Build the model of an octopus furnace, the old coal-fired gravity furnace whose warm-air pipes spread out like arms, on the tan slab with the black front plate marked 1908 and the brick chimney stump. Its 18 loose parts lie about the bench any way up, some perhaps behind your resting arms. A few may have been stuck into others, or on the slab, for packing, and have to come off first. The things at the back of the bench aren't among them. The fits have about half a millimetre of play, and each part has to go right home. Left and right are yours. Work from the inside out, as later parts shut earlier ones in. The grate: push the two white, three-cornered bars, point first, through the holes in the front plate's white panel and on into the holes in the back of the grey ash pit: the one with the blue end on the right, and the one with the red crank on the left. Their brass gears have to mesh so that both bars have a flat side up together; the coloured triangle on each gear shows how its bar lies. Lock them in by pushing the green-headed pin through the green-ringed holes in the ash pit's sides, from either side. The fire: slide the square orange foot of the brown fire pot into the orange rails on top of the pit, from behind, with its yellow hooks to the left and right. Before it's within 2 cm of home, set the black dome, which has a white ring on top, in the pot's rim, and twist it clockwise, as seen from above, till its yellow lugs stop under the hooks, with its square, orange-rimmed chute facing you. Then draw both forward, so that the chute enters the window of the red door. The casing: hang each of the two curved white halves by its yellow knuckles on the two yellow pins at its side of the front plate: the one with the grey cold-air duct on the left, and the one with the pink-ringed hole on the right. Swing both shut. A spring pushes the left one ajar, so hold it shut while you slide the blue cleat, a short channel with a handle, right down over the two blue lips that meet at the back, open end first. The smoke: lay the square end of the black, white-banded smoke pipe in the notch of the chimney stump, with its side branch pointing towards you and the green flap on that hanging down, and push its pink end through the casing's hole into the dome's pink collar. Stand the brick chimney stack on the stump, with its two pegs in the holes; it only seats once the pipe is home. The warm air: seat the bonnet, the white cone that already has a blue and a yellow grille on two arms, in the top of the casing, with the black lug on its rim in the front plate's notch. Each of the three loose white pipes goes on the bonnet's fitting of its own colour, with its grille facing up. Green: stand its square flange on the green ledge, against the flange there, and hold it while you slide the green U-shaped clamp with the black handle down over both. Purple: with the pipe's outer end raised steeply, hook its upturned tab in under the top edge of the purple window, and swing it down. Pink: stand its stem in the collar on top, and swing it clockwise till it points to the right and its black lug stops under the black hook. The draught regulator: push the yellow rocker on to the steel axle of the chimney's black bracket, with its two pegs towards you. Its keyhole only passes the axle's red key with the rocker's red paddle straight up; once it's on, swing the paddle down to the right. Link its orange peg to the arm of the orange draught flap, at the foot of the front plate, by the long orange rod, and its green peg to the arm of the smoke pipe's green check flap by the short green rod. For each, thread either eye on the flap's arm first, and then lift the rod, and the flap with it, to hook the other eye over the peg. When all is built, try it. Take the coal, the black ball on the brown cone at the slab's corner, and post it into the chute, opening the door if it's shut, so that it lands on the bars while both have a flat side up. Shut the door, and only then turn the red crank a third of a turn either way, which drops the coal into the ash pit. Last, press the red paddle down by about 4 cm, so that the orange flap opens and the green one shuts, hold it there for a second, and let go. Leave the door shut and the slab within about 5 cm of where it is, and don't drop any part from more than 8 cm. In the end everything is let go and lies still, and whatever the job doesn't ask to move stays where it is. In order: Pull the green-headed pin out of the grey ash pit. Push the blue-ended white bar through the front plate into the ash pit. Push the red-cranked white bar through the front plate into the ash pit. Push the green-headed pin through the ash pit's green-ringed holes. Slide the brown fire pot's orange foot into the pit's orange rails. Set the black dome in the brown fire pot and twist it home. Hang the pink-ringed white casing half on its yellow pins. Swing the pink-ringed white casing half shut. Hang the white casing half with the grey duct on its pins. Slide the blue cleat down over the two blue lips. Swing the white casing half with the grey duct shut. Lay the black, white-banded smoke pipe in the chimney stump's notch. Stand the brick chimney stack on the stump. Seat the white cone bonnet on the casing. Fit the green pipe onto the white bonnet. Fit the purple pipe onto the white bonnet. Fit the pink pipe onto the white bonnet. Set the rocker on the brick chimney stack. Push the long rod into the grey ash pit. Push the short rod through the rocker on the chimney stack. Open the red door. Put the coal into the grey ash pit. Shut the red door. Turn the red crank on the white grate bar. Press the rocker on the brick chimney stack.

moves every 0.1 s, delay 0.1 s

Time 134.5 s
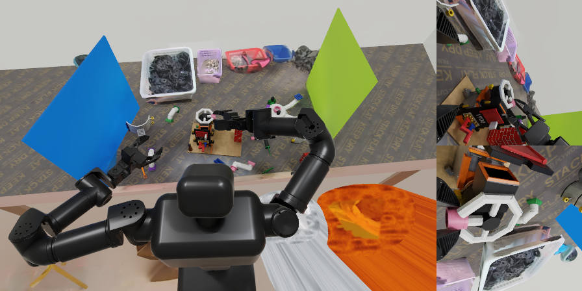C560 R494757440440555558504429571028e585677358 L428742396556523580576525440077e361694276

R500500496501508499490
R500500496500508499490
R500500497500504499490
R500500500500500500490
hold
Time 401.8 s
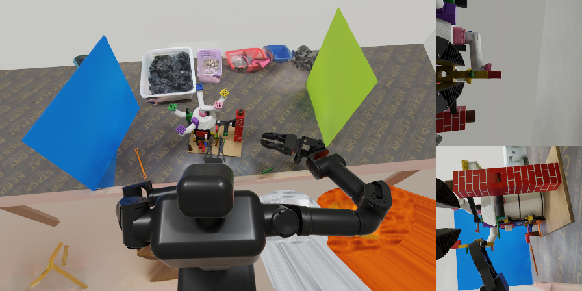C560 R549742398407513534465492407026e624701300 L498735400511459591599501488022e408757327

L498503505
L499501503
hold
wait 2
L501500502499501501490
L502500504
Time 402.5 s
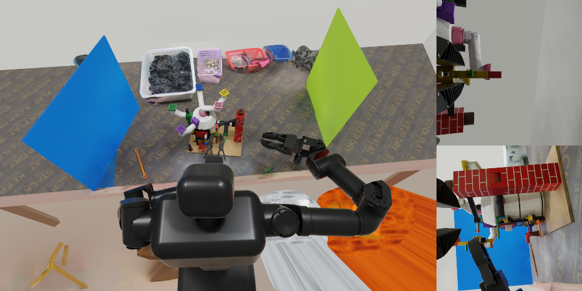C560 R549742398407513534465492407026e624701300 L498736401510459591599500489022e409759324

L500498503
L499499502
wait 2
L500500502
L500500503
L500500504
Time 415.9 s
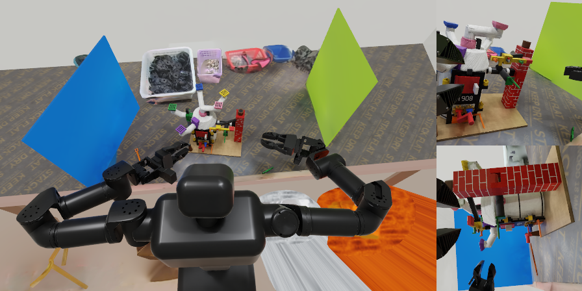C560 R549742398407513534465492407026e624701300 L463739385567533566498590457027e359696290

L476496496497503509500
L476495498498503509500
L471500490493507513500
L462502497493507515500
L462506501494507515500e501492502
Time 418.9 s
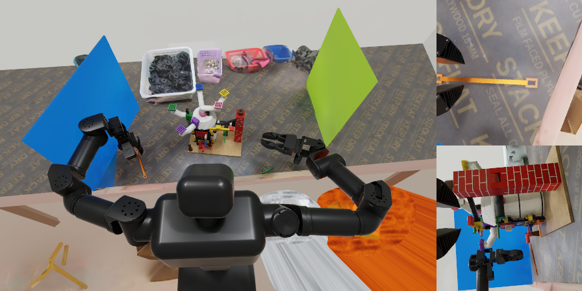C560 R549742398407513534465492407026e624701300 L394778397506600499410505457027e369710325

L495503504499502502500
L494504503499501503500
L495504504499501503500
L497502503
L499500502
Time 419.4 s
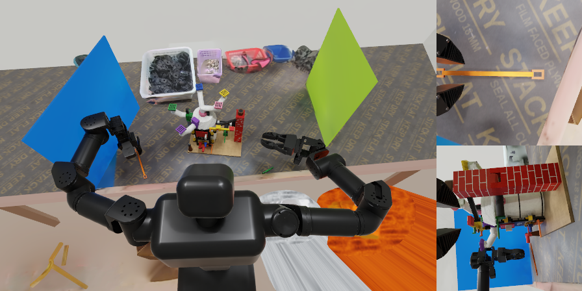C560 R549742398407513534465492407026e624701300 L391780398501600497409500459027e371711329

hold
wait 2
L500509501
L501517501
L501519499
L501514499501500500500
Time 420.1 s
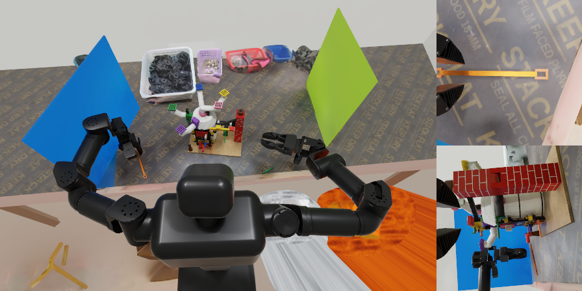C560 R549742398407513534465492407026e624701300 L391784398501600497409500459027e371712329

L501512499
L501510499
L500508499
L500506500
L500506500
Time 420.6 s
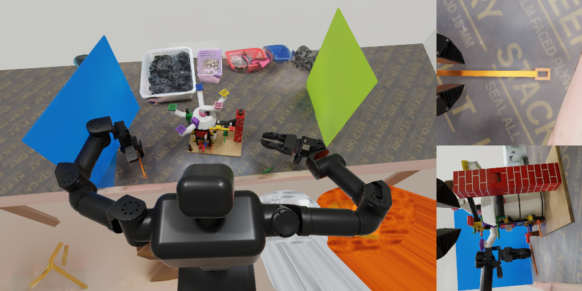C560 R549742398407513534465492407026e624701300 L391789398500600498408500460027e371713329

L501507500
L501508500
L501506500
L501503500
hold
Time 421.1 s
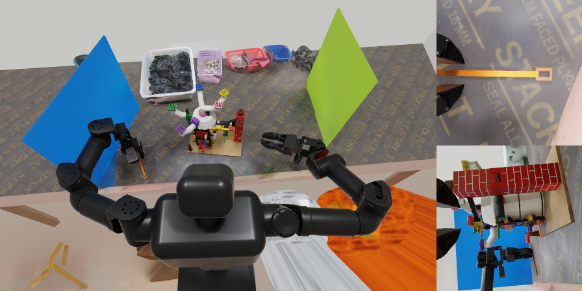C560 R549742398407513534465492407026e624701300 L391792398501600498408500460027e372714329

hold
hold
L500500500499499500473
L500500500499499500473
L501501500500500500482
L501501499500501500493
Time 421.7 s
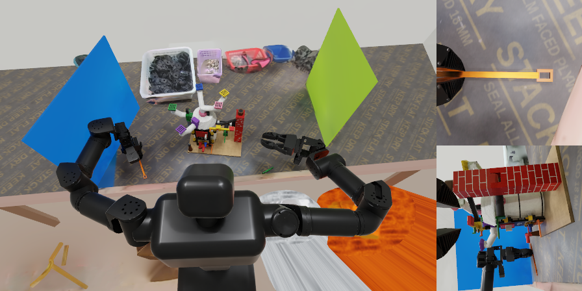C560 R549742398407513534465492407026e624701300 L391792398501600498409500459008e372714329

L501501499500500500493
L500501499500500500493
hold
L500501498
L500501498
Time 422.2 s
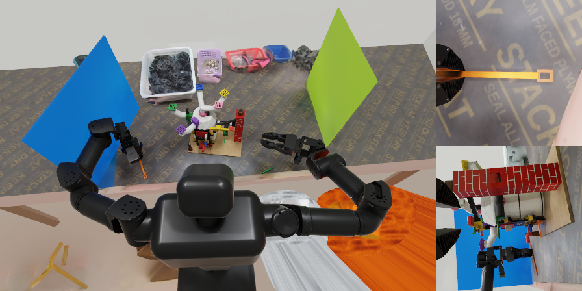C560 R549742398407513534465492407026e624701300 L391792399501600499409500459008e372714329

L500501498
L499501498
L499501498
L499501498
L499501498
L505480497502501501493
L512459495505502501493
L521461492511503501493
L527476488514504502493
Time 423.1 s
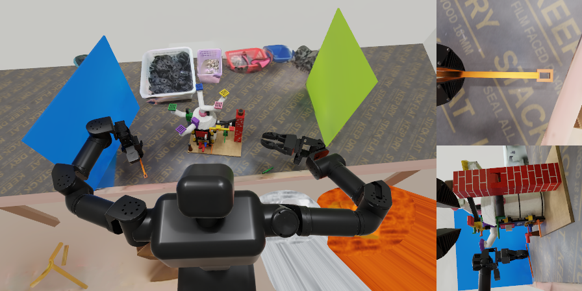C560 R549742398407513534465492407026e624701300 L395783397500600504408502460008e369711324

L529486483512505503493
L529486484511504503493
L530485484512504503493
L529486484512504502493
L529486483512505502493
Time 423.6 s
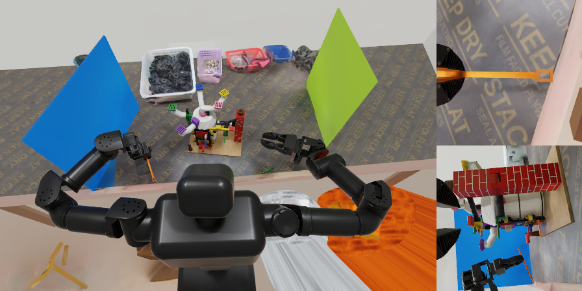C560 R549742398407513534465492407026e624701300 L409775390497596527406506466008e362705310

L529485483512504503493
L529486483512504502493
L529487482512504502493
L530487481512504503493
L530488481511504502493
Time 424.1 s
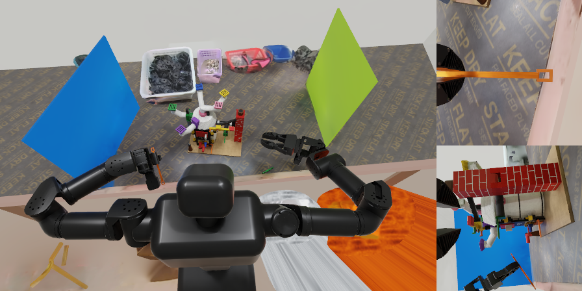C560 R549742398407513534465492407026e624701300 L423768383496587549404510474008e360701301

L530489482511504502493
L530488484512504503493
L530490484510504502493
L532493490511504502493
L535493496513505502493
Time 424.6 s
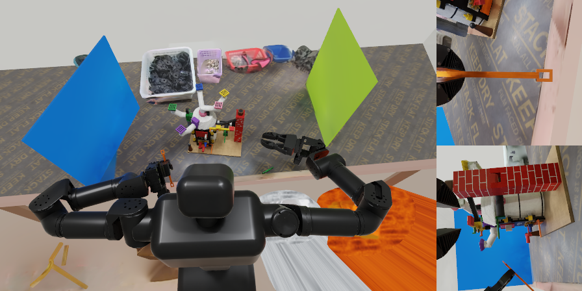C560 R549742398407513534465492407026e624701300 L438760377495571571402510483008e361707304

L529498495509504501493
L527500501509504501493e514537517
L531499508512504502493
L525501507509502502493
L511503502503501501493
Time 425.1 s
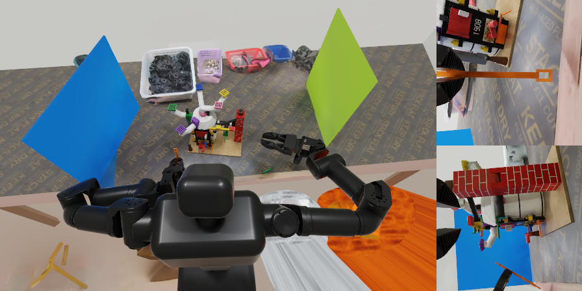C560 R549742398407513534465492407026e624701300 L453758379499556583401510492008e367722313

L501502500
L498501500
L498501500
L498501500
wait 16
L509497512505501501493
L518494524509502501493
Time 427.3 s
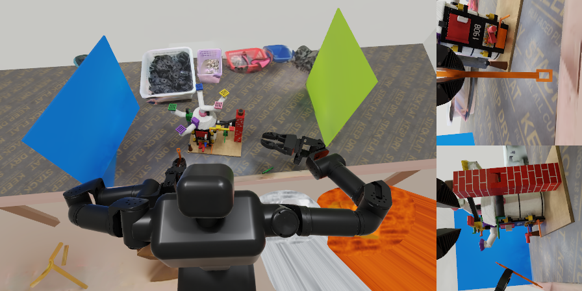C560 R549742398407513534465492407026e624701300 L455758381499552586401509494008e371728316

L523493529510503501493
L515495520506502501493
L519496516509503501493
L528495518514504502493
L525501513510504502493
